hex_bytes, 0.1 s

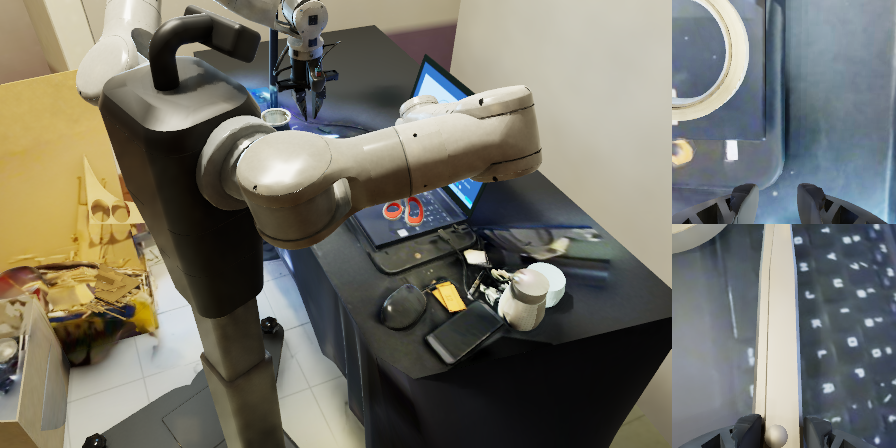R 141 778 978, -11 89 45, 97 1 23, 20. L -66 687 1144, 0 100 0, -92 0 -39, 17. Camera 853, 0 68 74, 100 0 0

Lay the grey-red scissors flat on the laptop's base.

8107F380E7F07F680DFFF800800800800800800C7E
